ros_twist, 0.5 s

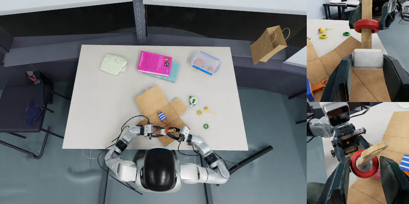R 210 -69 133, 34 93 -14, 89 -36 -26, 32. L 210 -32 98, -2 -100 -5, -100 2 3, 34. Camera 57 32 1079, 33 -1 -94, 2 -100 1

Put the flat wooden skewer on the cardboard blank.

right_twist: {linear: {x: 0.002, y: 0.000, z: -0.001}, angular: {x: 0.00, y: 0.01, z: 0.00}}
right_gripper: {position: 0.022}
left_twist: {linear: {x: 0.000, y: 0.000, z: 0.000}, angular: {x: 0.00, y: 0.00, z: 0.00}}
left_gripper: {position: 0.020}
